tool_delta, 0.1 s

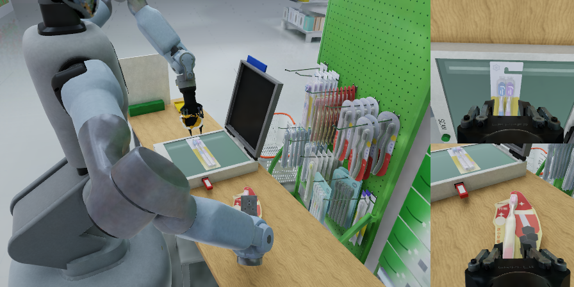R 94 751 711, 5 64 77, 100 0 -6, 30. L -78 683 1141, 18 90 -40, 91 0 41, 42. Camera 1229, 0 54 84, 100 0 0

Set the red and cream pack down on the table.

R495498506500500500470 L500500500500500500499
